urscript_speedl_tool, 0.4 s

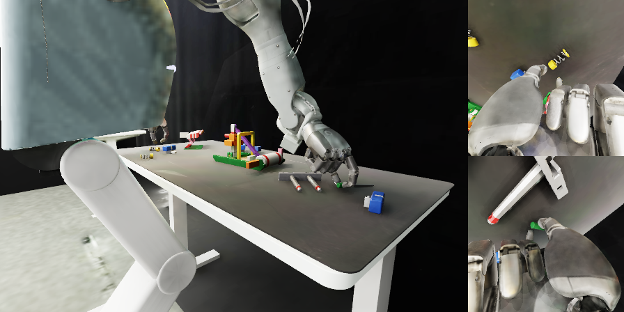R 273 186 595, 30 95 4, -13 0 99, 22, tips -36 -80 201, -31 -106 199, -18 -75 101, 2 -78 93, 20 -85 82. L -359 150 1140, -17 98 5, 28 0 96, 34, tips -48 79 196, -47 123 198, -21 77 100, 0 79 94, 18 86 83. Camera 200, 0 19 98, 100 0 0

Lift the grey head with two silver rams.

speedl(in_tool([0.000, 0.001, -0.014, 0.00, 0.00, 0.00]), a=5) # right
rq_move(190) # right
set_thumb([0.000, 0.000, 0.000]) # right
set_index([0.000, 0.000, 0.000]) # right
set_middle([0.000, 0.000, 0.000]) # right
set_ring([0.000, 0.000, 0.000]) # right
set_little([0.000, 0.000, 0.000]) # right
speedl(in_tool([0.000, 0.000, 0.000, 0.00, 0.00, 0.00]), a=5) # left
rq_move(165) # left
set_thumb([0.000, 0.000, 0.000]) # left
set_index([0.000, 0.000, 0.000]) # left
set_middle([0.000, 0.000, 0.000]) # left
set_ring([0.000, 0.000, 0.000]) # left
set_little([0.000, 0.000, 0.000]) # left
